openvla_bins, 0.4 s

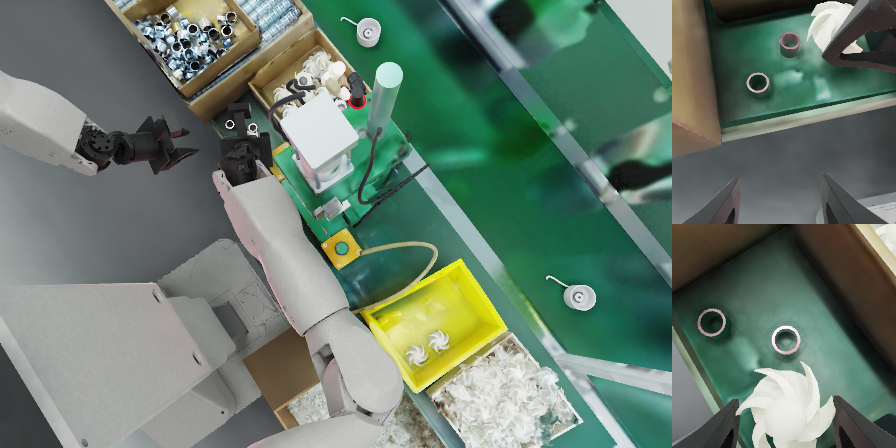R -189 -182 1091, -5 -43 90, 100 -8 1, 51. L -324 -179 1073, 63 -21 75, 42 90 -10, 45. Camera 1117, -1 -11 -99

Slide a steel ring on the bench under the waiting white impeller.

127 112 143 128 128 128 27 128 128 128 128 128 128 129
